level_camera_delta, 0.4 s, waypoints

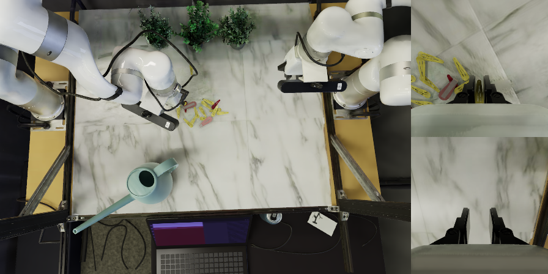R 282 841 352, 0 100 0, 100 0 3, 25. L -119 918 285, -1 100 0, -89 -1 45, 11. Camera 967, 0 98 17, 100 0 0

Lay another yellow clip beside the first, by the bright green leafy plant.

R499500499500500500499 L535504602501456499489
